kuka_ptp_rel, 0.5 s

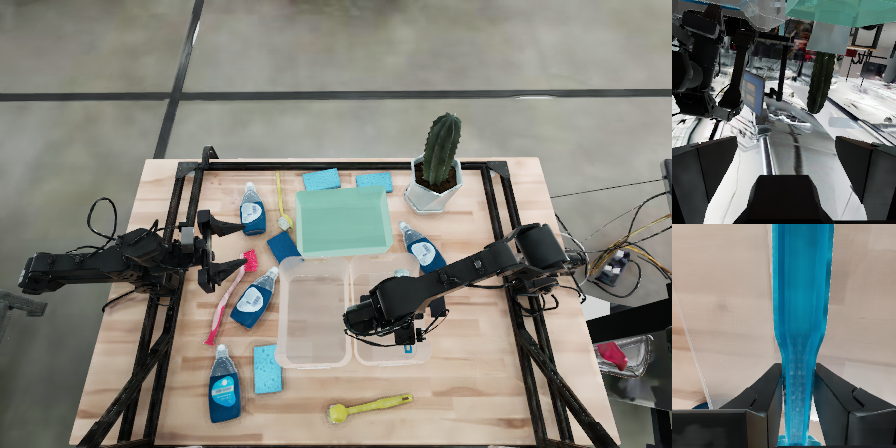R joints 16 118 87 -75 7 -74, -66 -143 64, 19 -22 -96, 0 97 -22, 14. L joints 2 1 1 -1 -9 -7, 37 223 201, 19 -98 2, 97 19 -13, 80. Camera -255 13 928, 42 1 -91, 0 -100 -1

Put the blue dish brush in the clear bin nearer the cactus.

R: PTP_REL {A1 -0.07, A2 2.83, A3 -3.38, A4 6.27, A5 -0.05, A6 -0.20}
R: GRIP(0.0)
